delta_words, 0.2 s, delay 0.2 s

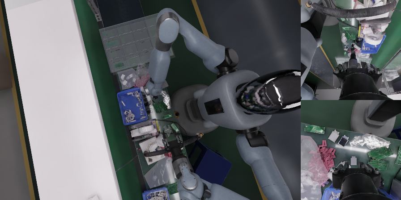R 28 1171 196, 0 100 1, 43 0 -90, 34. L 95 831 -49, -20 70 68, -96 0 -28, 45. Camera 1200, 0 99 13, 100 0 0

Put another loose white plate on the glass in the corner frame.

R left 1 down 8 near 1 tipaway 0 close 8 L close 1
